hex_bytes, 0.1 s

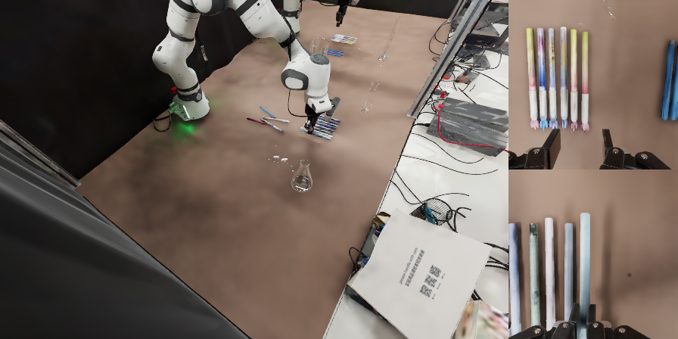R 205 798 794, 2 100 -1, -50 0 -86, 10. L 513 720 1698, 0 100 0, -52 0 -85, 44. Camera 840, -7 81 59, 100 8 0

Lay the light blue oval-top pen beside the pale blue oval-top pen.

7FE7FC817800800800FFD800800800800800800809
